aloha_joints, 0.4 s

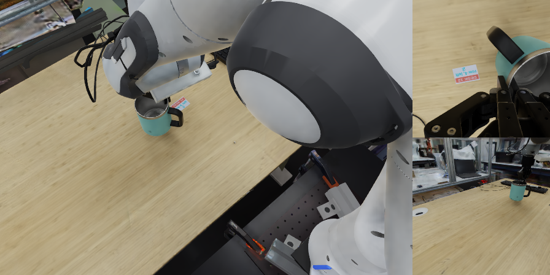R joints 35 25 -27 -126 23 149 -3, 554 62 139, 2 2 -100, 15 99 2, 6. Camera 117 286 842, 35 -29 -89, -64 -77 0
[0.607, 0.429, -0.477, -2.202, 0.401, 2.599, -0.052, 0.07]

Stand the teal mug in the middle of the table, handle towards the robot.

[0.706, 0.533, -0.535, -2.056, 0.438, 2.499, 0.409, 0.00]
